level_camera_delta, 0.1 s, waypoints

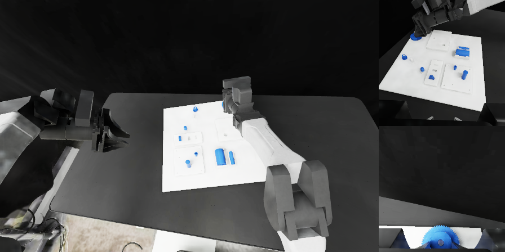R 113 567 478, -9 43 90, 100 0 9, 30. L -252 421 237, 81 56 19, 25 -2 -97, 31. Camera 598, -10 83 55, 99 12 0

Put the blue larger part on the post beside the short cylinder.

R500470500500499500470 L500501501499500500501
